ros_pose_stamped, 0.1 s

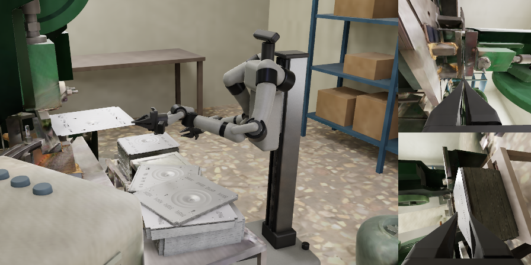R 203 -602 -166, 80 -51 -31, -26 17 -95, 21. L 633 84 172, 100 -2 2, -2 1 100, 2. Camera 942 1624 695, -34 -88 -34, -93 36 0
right_pose: {position: {x: 0.2026, y: -0.6018, z: -0.1663}, orientation: {x: -0.389, y: 0.711, z: -0.514, w: 0.281}}
right_gripper: {position: 0.0212}
left_pose: {position: {x: 0.6325, y: 0.0838, z: 0.1717}, orientation: {x: 0.497, y: 0.494, z: 0.499, w: 0.511}}
left_gripper: {position: 0.0020}

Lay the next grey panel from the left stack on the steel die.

right_pose: {position: {x: 0.2027, y: -0.6017, z: -0.1664}, orientation: {x: -0.389, y: 0.710, z: -0.515, w: 0.281}}
right_gripper: {position: 0.0228}
left_pose: {position: {x: 0.6551, y: 0.0847, z: 0.1762}, orientation: {x: 0.496, y: 0.494, z: 0.498, w: 0.512}}
left_gripper: {position: 0.0000}
